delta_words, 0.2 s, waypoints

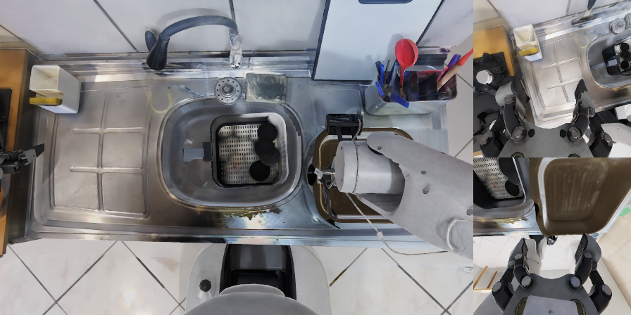R 174 751 33, 5 100 -2, 100 -5 -1, 99. L -532 703 117, 18 74 64, 96 0 -27, 89. Camera 972, -8 99 11, 100 8 0

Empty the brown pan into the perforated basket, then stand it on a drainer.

done
